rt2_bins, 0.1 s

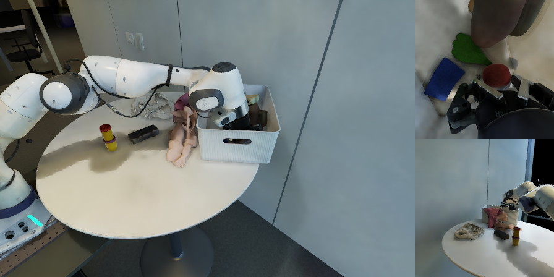R 689 -506 41, 27 -18 -95, 31 -91 26, 87. Camera 65 -838 612, 60 51 -62, 65 -76 0

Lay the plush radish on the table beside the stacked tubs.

0 128 128 128 128 129 128 1
